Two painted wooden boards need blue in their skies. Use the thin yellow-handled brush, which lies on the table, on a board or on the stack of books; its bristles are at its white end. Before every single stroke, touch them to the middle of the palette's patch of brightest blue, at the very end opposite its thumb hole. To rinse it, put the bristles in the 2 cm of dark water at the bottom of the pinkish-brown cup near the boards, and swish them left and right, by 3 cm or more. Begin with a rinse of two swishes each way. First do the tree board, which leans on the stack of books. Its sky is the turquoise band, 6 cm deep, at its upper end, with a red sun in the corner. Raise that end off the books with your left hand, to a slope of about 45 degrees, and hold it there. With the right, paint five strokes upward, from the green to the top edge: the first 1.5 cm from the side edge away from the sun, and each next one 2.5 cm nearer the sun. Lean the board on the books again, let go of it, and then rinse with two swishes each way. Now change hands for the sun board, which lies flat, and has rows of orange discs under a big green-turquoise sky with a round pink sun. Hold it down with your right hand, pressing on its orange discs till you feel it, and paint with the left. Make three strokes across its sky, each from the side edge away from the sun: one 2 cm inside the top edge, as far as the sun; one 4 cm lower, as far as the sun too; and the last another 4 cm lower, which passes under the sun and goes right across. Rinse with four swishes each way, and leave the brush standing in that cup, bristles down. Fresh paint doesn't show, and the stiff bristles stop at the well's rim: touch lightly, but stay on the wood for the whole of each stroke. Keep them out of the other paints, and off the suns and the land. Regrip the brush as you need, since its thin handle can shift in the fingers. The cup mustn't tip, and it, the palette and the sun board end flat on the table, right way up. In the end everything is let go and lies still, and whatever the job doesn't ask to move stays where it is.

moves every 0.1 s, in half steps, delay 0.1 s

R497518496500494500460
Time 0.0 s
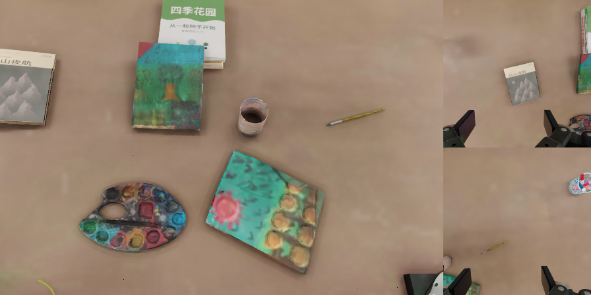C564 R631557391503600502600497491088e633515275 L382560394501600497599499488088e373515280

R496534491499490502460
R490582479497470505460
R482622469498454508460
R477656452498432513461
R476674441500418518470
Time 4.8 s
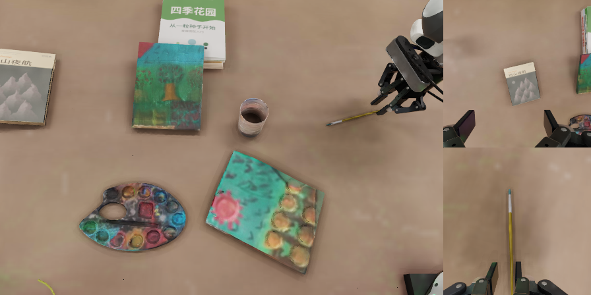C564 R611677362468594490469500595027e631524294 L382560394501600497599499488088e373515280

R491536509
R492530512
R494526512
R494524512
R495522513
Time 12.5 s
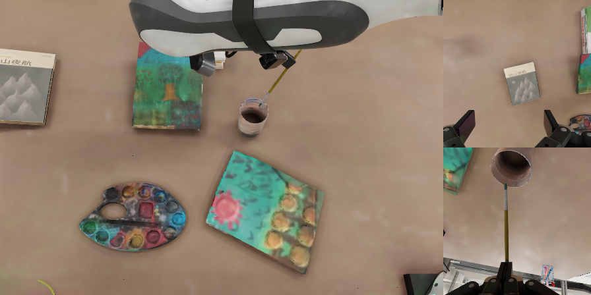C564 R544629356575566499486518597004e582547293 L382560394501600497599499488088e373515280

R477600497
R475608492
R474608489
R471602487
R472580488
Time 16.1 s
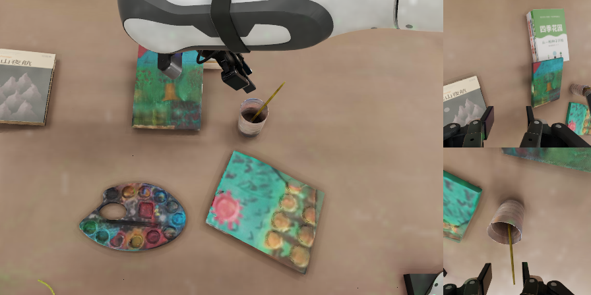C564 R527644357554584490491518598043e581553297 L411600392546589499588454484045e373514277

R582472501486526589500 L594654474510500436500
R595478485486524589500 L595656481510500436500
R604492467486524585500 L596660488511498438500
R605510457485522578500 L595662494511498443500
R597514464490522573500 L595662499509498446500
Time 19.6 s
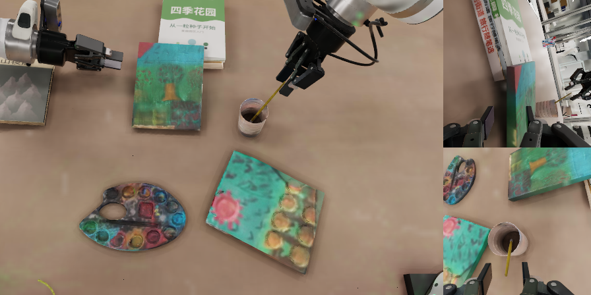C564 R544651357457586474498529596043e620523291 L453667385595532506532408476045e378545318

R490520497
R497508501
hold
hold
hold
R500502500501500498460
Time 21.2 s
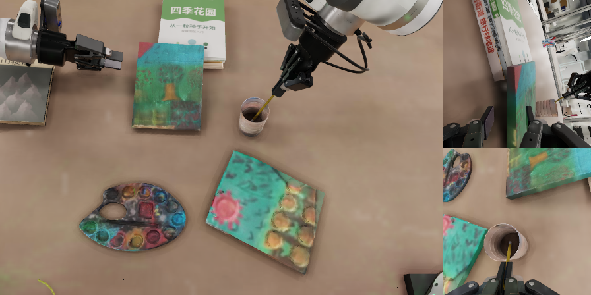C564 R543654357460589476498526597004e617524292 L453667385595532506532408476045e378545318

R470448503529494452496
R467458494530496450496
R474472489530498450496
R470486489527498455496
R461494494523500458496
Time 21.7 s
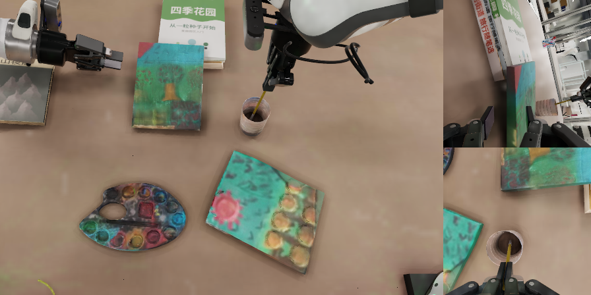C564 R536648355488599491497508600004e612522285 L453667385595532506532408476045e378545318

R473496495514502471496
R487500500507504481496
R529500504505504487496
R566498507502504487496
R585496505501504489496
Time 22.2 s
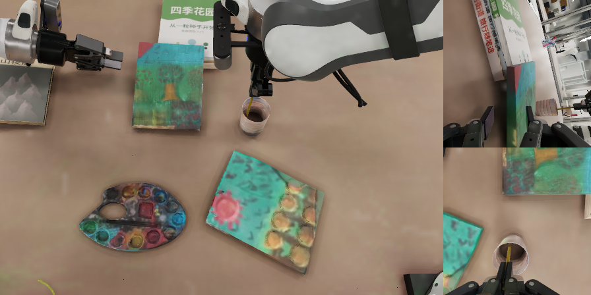C564 R530648352499600499497501600004e608523282 L453667385595532506532408476045e378545318

R597490500502502492497
R579486499502500492497
R555484501503500495496
R488488501
R433496500
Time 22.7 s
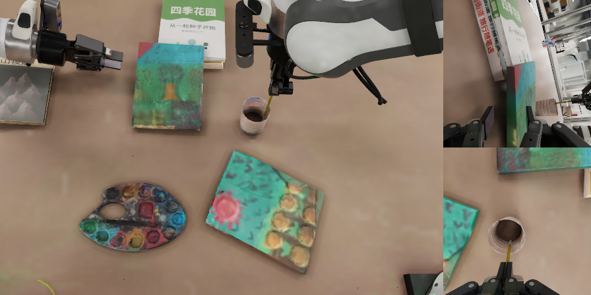C564 R540648353501600499499501600004e610521281 L453667385595532506532408476045e378545318

R426498501
R436502503
R469506504499502493496
R494506508500502491496
R538500506500502491497
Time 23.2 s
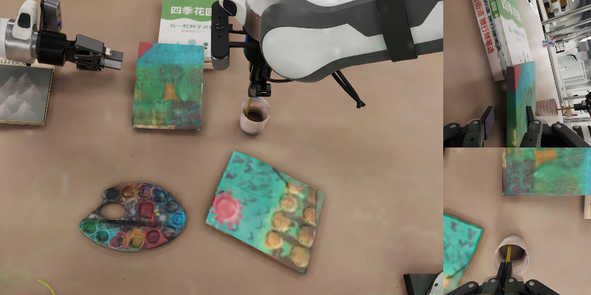C564 R529647351499600500497500600004e607523282 L453667385595532506532408476045e378545318

R569496501500502491497
R589492502500502491497 L509506500
R598488500502502492497 L519512503
R578484501503500495496 L530520506
R553484502 L540526509499502502500
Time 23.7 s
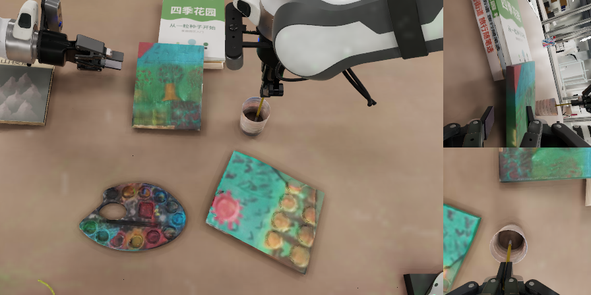C564 R537649352501600498499502600004e609522282 L454667385595531505532408476045e378545318

R490490502 L547528513
R437498504 L554528516
R431500503 L555526519
R439504505 L557524520
R467508508501502494497 L551522519
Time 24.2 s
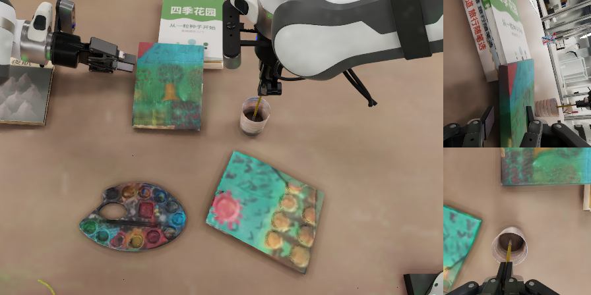C564 R532647351500600500497500600004e609522281 L461668384595532504532409475045e382546318

R490506511500504491497 L546520519
R501490507500504491497 L533520519
R502476501500504491497 L522518518
R514442498502502492497 L513518518
R526414493502502492497 L509518518
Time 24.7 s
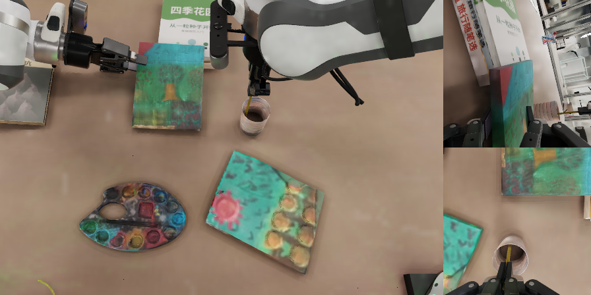C564 R528647351500600499497501600004e607523282 L467669385595532504532409475045e384548319

R530422493502502492497 L509518518
R528442494501502494497 L510518516
R523468494499502493497 L509516513
R522488493498502495497 L506512510
R520496492496502494497 L504506506
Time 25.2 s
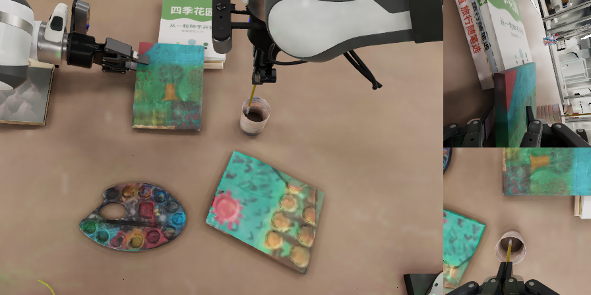C564 R529637351500600501497499600004e610520278 L468670386594532504533409476045e384549320

R519496494496502494497
R516494495
R512494499 L498496499
R506492501 L497496496
R504494502 L497496496
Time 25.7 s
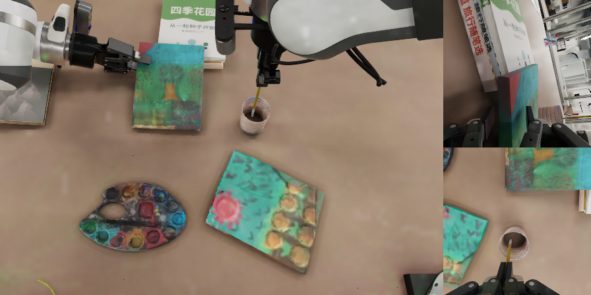C564 R531637350502600499498501600004e610520279 L468672387595532504532408476045e385551321

R501496503 L497496496
L497496496
L497496496
L497496496
L497496496
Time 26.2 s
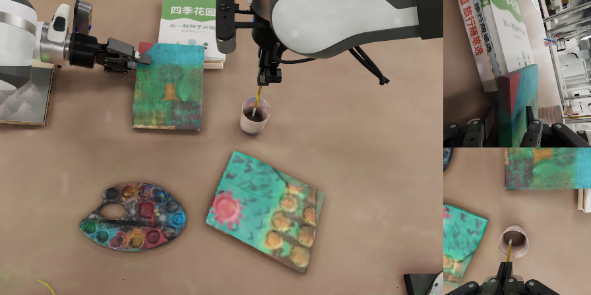C564 R532636350503600499498501600004e611520278 L468672387595532504532408476045e385551321

L497496496
L497496496
R499486502 L498490495499502493460
R499468502 L500484491498504486460
R499432502 L501476489499506479460
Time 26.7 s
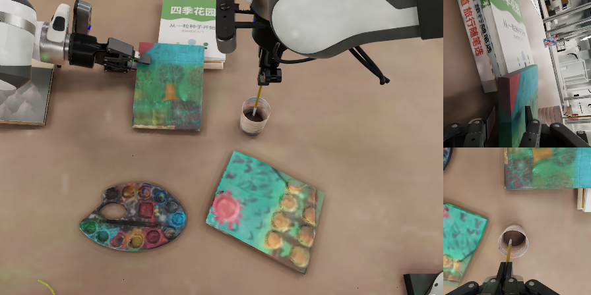C564 R532636350503600499498501600004e611520278 L468671387595532505532408477037e384551321

R500402500 L501474489499508475468
R495400493 L504476488501510471477
R490410484500500504497 L504482488501510471479
R466446447 L502484487511510479481
R443478413498500508497 L502486487519510485482
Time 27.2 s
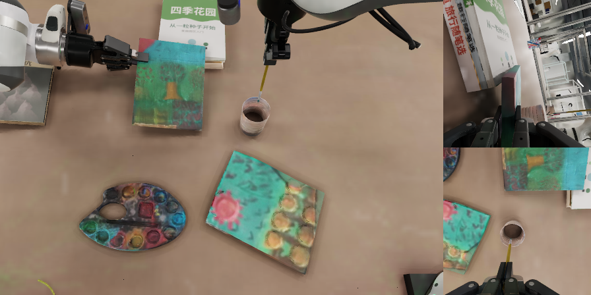C564 R532620350504600501498499600004e613517273 L468666386598519503519404478018e381552322

R420508374498500508497 L504476484530510486483
R407526347497500510497 L502466479537510485483
R402538339498502513497 L499464470542510483490
R402542340500502513497 L495462466544510484490
R406548345500502513497 L493462465544510484490
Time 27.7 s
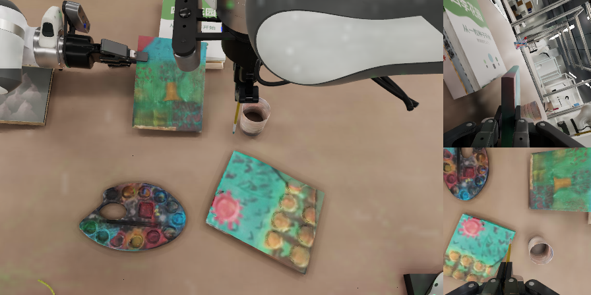C564 R517621327503600502497498600004e612516268 L469662384599511502511409461017e379552323

R408550350499502515497 L494462463546510485490
R409562360500502513497 L493462461545510487490
R410572372498502513497 L494462459547510488490
R423584400499502511497 L494466459540508491490
R436590427500502509497 L495468462535508493490
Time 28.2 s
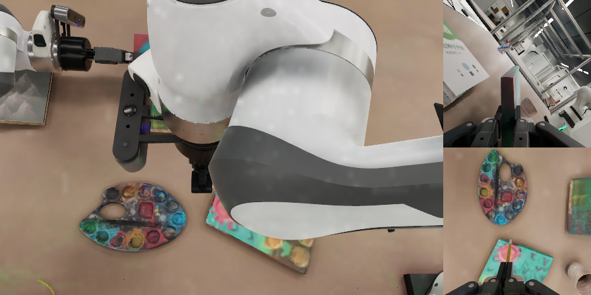C564 R501630299498600503498497600004e608517264 L468656379600503500502421439017e377551322

R455580461499502506497 L495474466528508494490
R469566482 L493480470522506496490
R478544495 L494486477517506497490
R481524502 L494490481513506497490
R483514503 L492492485508506497490
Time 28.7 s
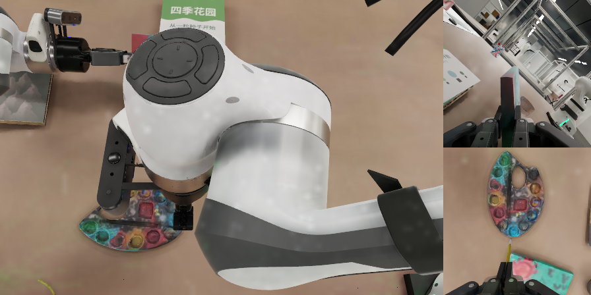C564 R496641291497600502498498600004e602520267 L468653376600501499500429430017e376548320

R483508503 L494494486508504497490
R484508501 L493494487506504496490
R484508501 L493496487505504498490
R488510501 L493498492
R493510501 L496498496
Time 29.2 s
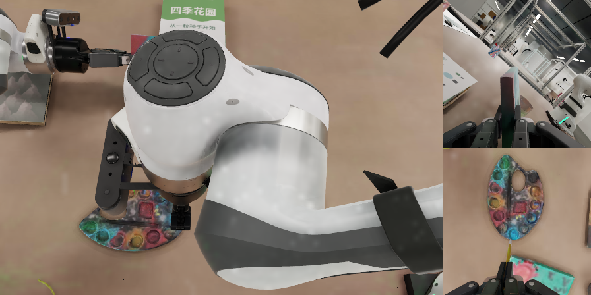C564 R495641291495600502498498600004e601520268 L468652374600500497498431427017e376548320

R497508501
hold
hold
hold
hold
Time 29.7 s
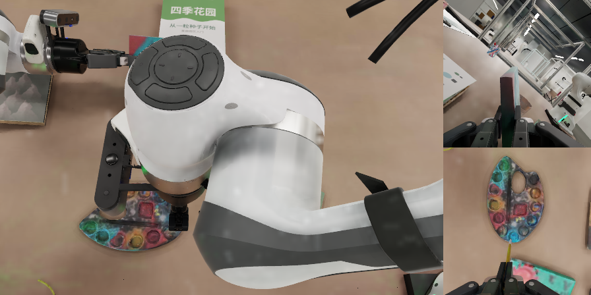C564 R494643291495600502499498600004e601521268 L467652374600500497498432427017e376548320

hold
hold
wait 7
R498510508502500501497
R494522517504500502497
R491530518
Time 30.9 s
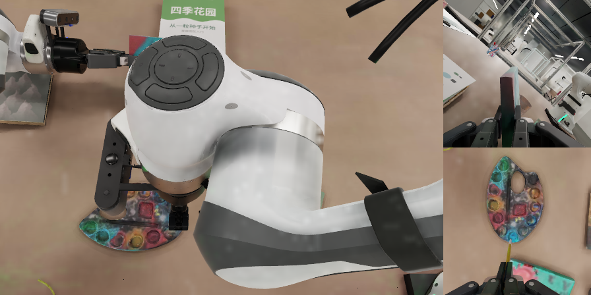C564 R494643292494600503499497600004e600521268 L467652374600501496498432427017e376547320

R487536512
R488538505
R488534501
R499528493
R507522486
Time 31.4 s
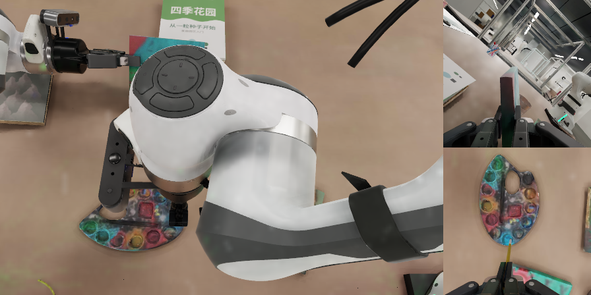C564 R494647294494600504499496600004e599522270 L468652374600501496498432427017e376547320

R507516486
R505512489
R504508493
R504508496
R504508496
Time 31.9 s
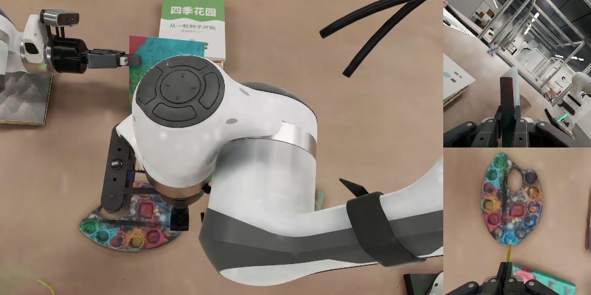C564 R494648293494600504499496600004e598522270 L468652374600501496498432427017e376547320

R504506496
R504506496
R504506497
R504506497
R504506497
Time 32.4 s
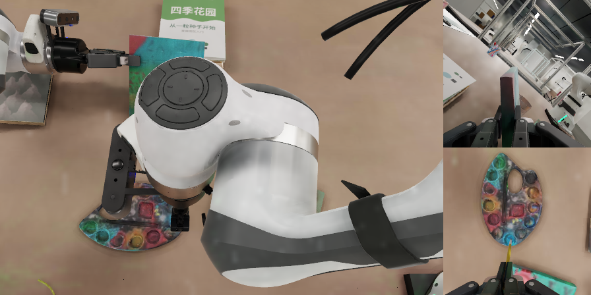C564 R494648293493600504499496600004e599522270 L468652374600500497498432427017e376547320

R504506497
R504506497
R504506497
R505488503
R505470507
R513438549499502502497
R520406589500504504497
R537392640497508514497
R549392668495512520497
R557410684494516526497
R561428685494516530497
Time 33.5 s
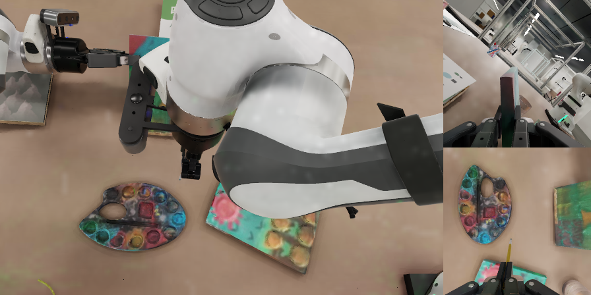C564 R498636314486599505506496600004e605519270 L468652374600500497498432427017e376547320

R552446676494514530497
R545456668494512529497
R528468640495506522497
R508474616496502516497
R487470583496498512497
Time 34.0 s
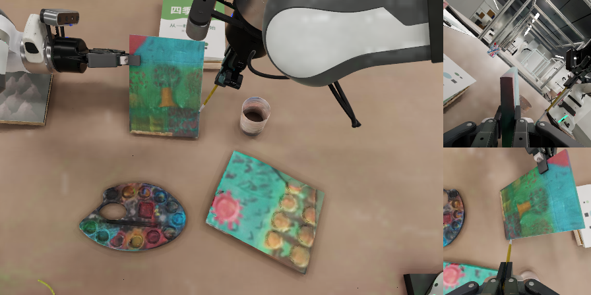C564 R511630347472596506518499598004e612518274 L468652374600500497498432427017e376547320

R474464561495496509497
R470458545494494508497
R476454539493492505497
R482454536492492503497
R485454535492494503497
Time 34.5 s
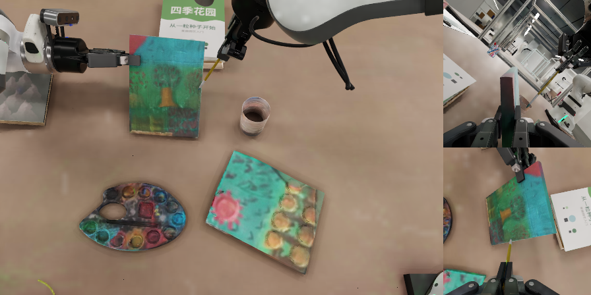C564 R511625357469595507519499598004e612519277 L468652374600500497498432427017e376547320

R485458535494494504497
R486460533494494504497
R487470525492492503497
R487476516492492503497
R486482511492492503497
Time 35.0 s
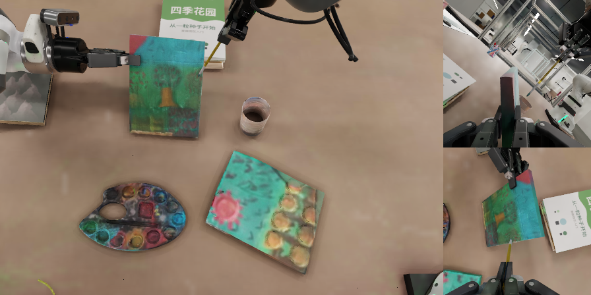C564 R511620362469595507519499598004e612519278 L468652374600500497498432427017e376547320

R486484506494494504497
R486486506494494504497
R487484504494494504497
R488486505495494502497
R490490506495496502497
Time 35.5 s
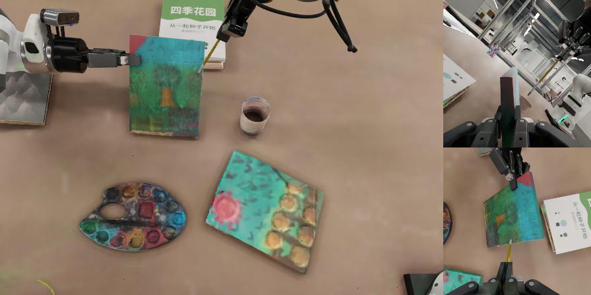C564 R511619363468595505517500598004e611520279 L468652374600500497498432427017e376547320

R492494503
R496498500
hold
R500502496
R500500496
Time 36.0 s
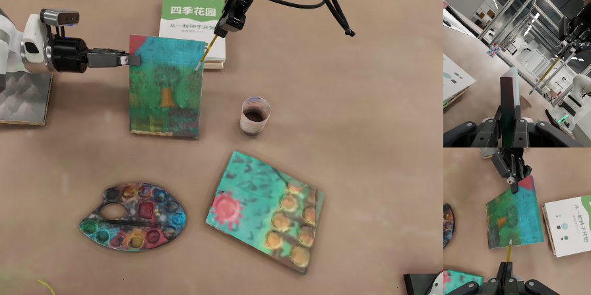C564 R510618364468595503516503599004e611521281 L468652374600500497498432427017e376547320

hold
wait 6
R505506498504500502497
R510512498505498503497
R505516521505498503497
R498514544505500503497
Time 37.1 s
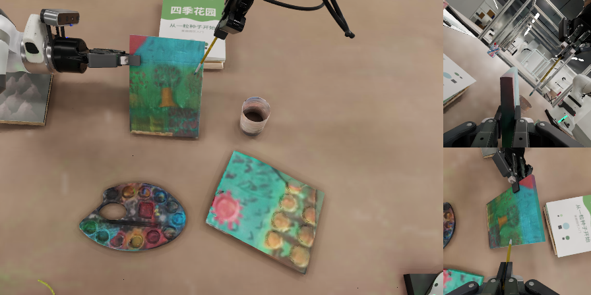C564 R510619363468595502515503599004e611521281 L468652374600500497498432427017e376548320

R497516559505500503497
R496520570505500503497
R498514562505498503497
R502504550
R499492542
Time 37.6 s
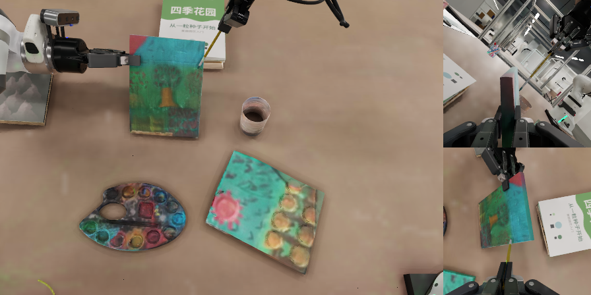C564 R512621370467594503516503599004e610523285 L468652374600501497498432427017e376548320

R500482540
R501478543 L502498496
R504478545 L502498496
R502480544 L502498496
R501480543
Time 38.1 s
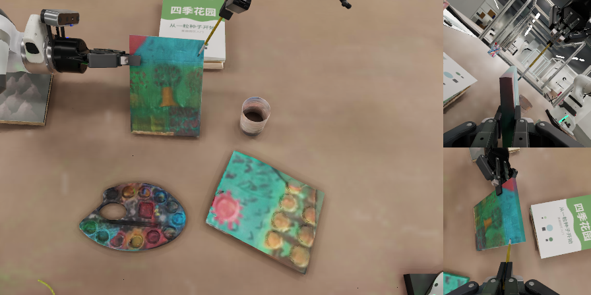C564 R512617375466594504516501599004e611523286 L468652374600501497498432427017e376548320

R502482544
R504484545
R505490538
R503494533
R500476504
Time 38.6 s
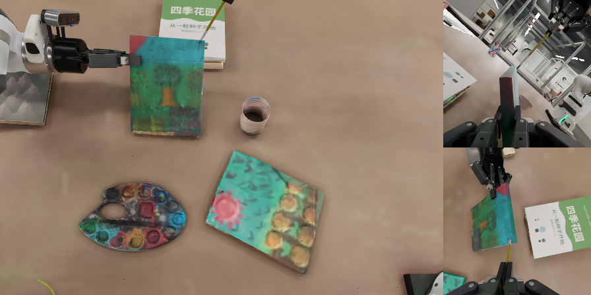C564 R513613380465594504516502599004e611524288 L468652374600501497498432427017e376548320

R497458479
R495456435
R492458397503498495497
R486484350503498490497
R485512317504498484497
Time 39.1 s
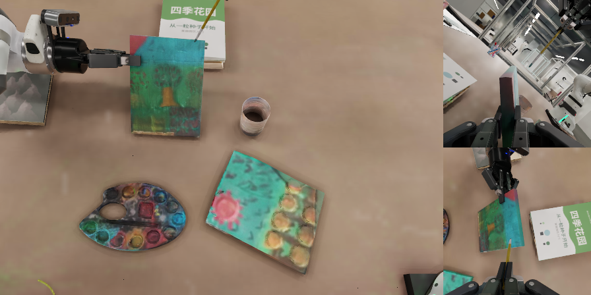C564 R510607373465594503513502599004e611522284 L468652374600501497498432427017e376548320

R483536303506496479497
R483552308510494476497
R482560318512492477497
R479564328514492478497
R478570336514492478497
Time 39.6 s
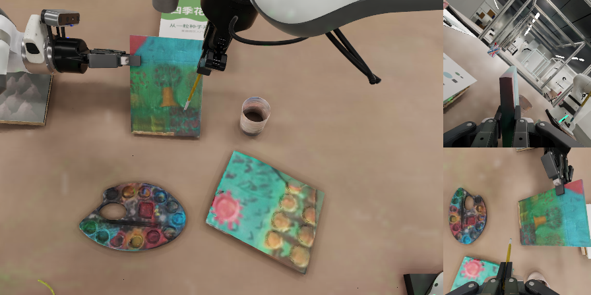C564 R502614334478598499507503600004e612517271 L468652374600501497498432427017e376548320

R473574341513490479497
R470580350514492482497
R467590358512492486497
R468596390510494489497
R473598417507496495497
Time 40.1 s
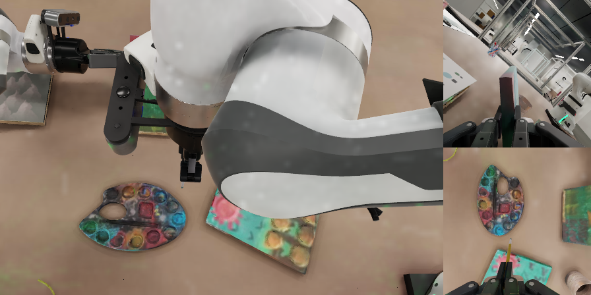C564 R497629301493600501499499600004e607517266 L468652374600501497498432427017e376548320

R479582458507500499497
R483566485506502501497
R487538503507502504497
R487520509506502505497
R488508510508500506497
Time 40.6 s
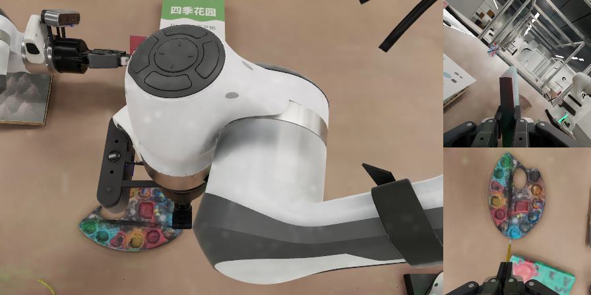C564 R496642291496600500498500600004e602520268 L468652374600500497498432427017e376548320

R490502511509500505497
R493502510509500505497
R493502510507500504497
R495504506505500503497
R496504503
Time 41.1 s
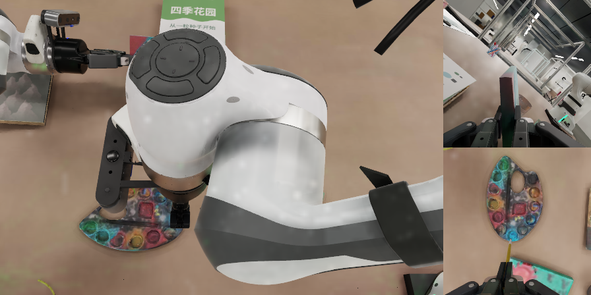C564 R495642292495600502498498600004e601521269 L468652374600500497498432427017e376548320

hold
hold
hold
hold
hold
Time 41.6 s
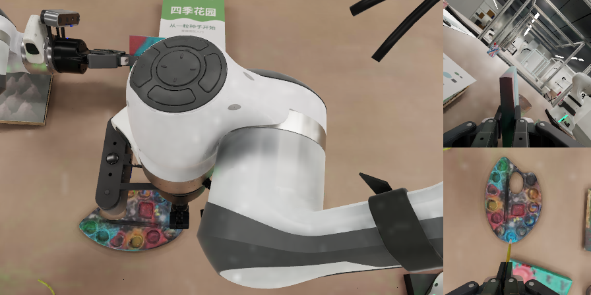C564 R494642292494600504498496600004e601521268 L468652374600500497498432427017e376548320

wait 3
R498514504
R497530505
R494538508
R492542507
R494534504
R496526500
